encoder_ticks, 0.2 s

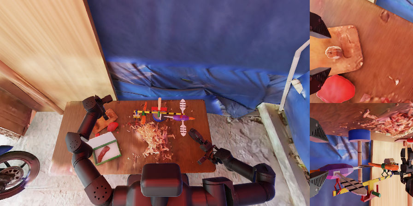R joints -14 -77 69 -99 38 -4 -50, 402 -245 117, 76 65 1, 0 -2 100, 61. L joints -71 45 -73 -57 -7 40 -80, 555 416 73, 0 0 -100, -88 -47 0, 61. Camera 64 8 1268, 45 1 -90, -1 -100 -1
1889,1169,2830,916,2478,2001,1483,61,1237,2561,1221,1398,1973,2498,1143,61

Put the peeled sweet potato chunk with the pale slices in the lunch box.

1889,1169,2830,916,2478,2001,1483,62,1244,2551,1222,1414,1976,2492,1153,62
